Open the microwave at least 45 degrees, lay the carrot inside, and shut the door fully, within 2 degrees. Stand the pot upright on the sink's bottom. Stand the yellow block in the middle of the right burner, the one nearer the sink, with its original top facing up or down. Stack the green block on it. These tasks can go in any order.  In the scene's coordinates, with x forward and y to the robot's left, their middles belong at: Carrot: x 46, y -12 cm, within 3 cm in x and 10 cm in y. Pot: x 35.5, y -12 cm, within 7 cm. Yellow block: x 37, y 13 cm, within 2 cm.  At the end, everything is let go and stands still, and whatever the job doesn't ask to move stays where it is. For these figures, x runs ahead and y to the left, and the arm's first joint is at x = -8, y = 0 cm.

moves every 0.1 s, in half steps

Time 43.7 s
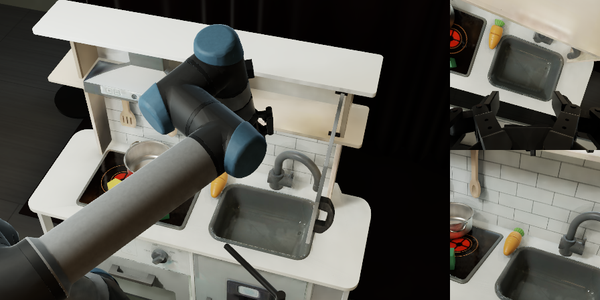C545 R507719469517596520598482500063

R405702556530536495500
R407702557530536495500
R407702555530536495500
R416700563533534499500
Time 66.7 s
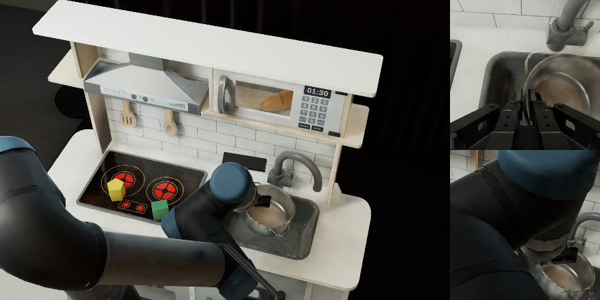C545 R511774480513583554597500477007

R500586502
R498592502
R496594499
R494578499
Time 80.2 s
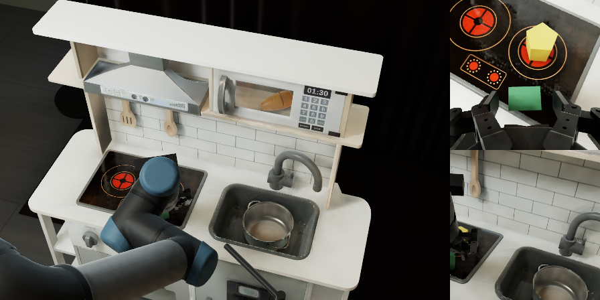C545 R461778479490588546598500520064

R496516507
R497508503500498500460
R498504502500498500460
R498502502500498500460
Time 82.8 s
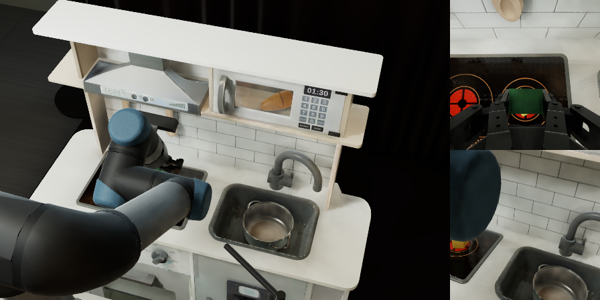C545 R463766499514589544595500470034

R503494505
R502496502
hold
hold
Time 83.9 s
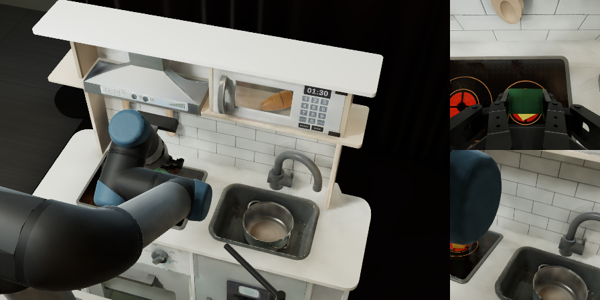C545 R463767500514588545595500470034

R501518496
R499512496498502500528
R499510496498502500528
R499508496498502500528
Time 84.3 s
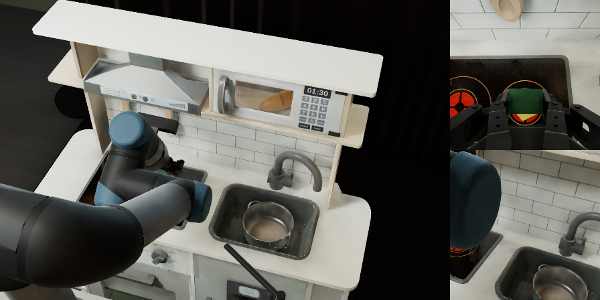C545 R463768500514588545595500469036

R499506496498500500528
R498506498498500500524
R498504498500500500509
R498504498
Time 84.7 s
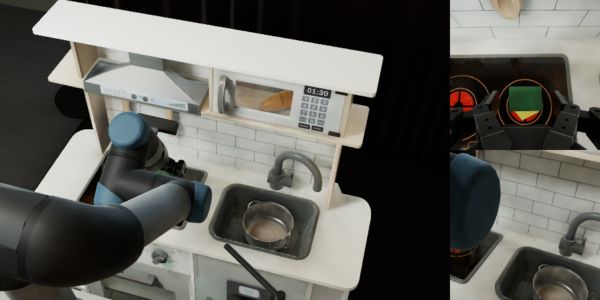C545 R463769500515588545595500469062

hold
hold
hold
hold
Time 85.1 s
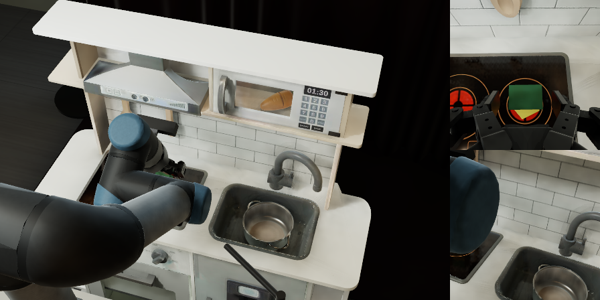C545 R463769500515588545595500469062

hold
R496476491
R493454478
R491432459500500500523
R488418444502500500523
R490416428504500499523
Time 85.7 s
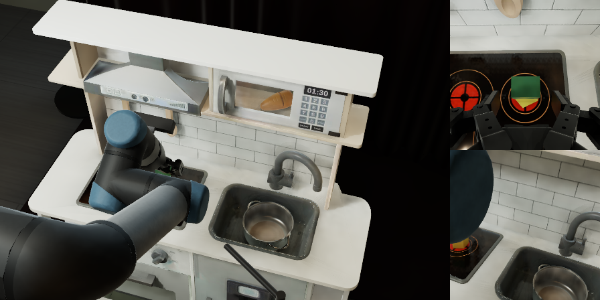C545 R462763495514588545595500469068

R493420416504500499523
R495434413507500497511
R497446415
R498462436
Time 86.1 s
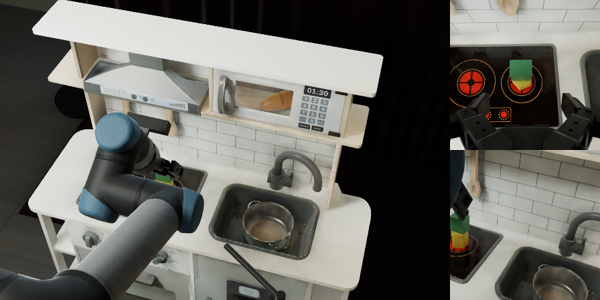C545 R461754486515587547595500469084

R500476457
R501486476
R501494488
R501496494
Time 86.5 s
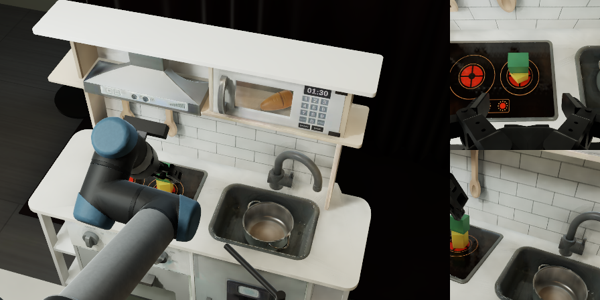C545 R460752482515587548595500469084

hold
hold
hold
hold
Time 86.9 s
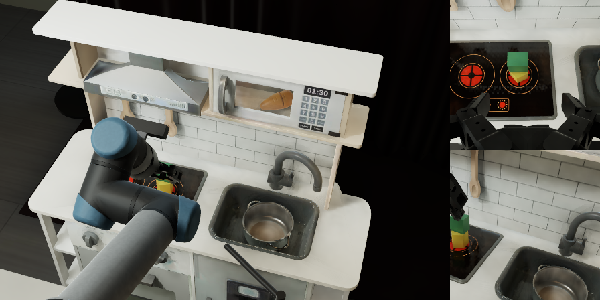C545 R461752481515587548595500469084

hold
hold
hold
hold
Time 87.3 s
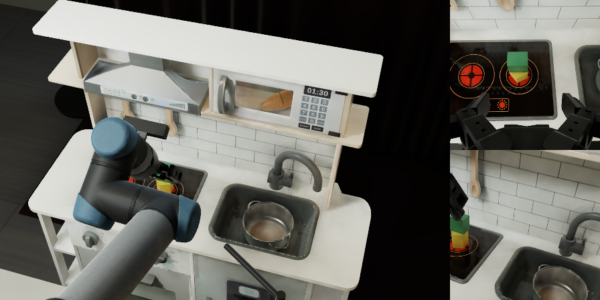C545 R461752481515587548595500469084

hold
hold
hold
hold
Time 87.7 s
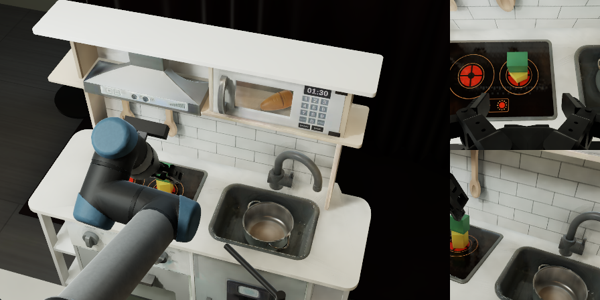C545 R461752481515587548595500469084

hold
hold
hold
hold
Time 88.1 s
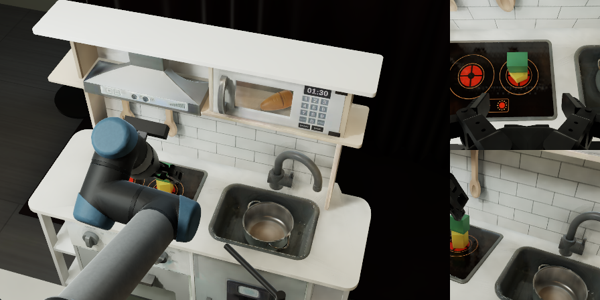C545 R461752482515587548595500469084

done
